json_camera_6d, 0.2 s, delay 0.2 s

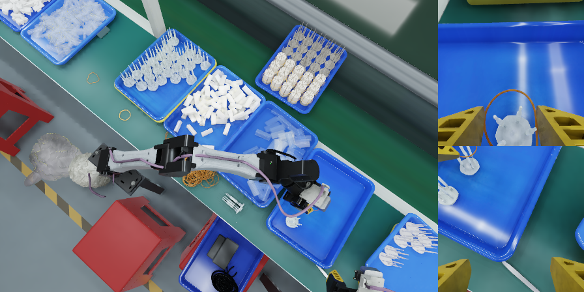R 348 354 719, 10 -41 91, 99 16 -4, 62. L 298 177 839, 68 60 42, -57 79 -21, 40. Camera 947, 0 -26 -96
{"right": {"position": [0.348, 0.354, 0.719], "rotation": [0.124, -0.901, -0.416, 0.987, 0.155, -0.042], "gripper": 0.062}, "left": {"position": [0.298, 0.177, 0.839], "rotation": [0.460, 0.103, -0.882, -0.574, 0.792, -0.207], "gripper": 0.040}}

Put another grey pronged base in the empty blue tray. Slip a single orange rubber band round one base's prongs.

{"right": {"position": [0.348, 0.354, 0.719], "rotation": [0.125, -0.901, -0.415, 0.987, 0.156, -0.041], "gripper": 0.062}, "left": {"position": [0.292, 0.185, 0.867], "rotation": [0.497, 0.112, -0.861, -0.574, 0.786, -0.229], "gripper": 0.037}}
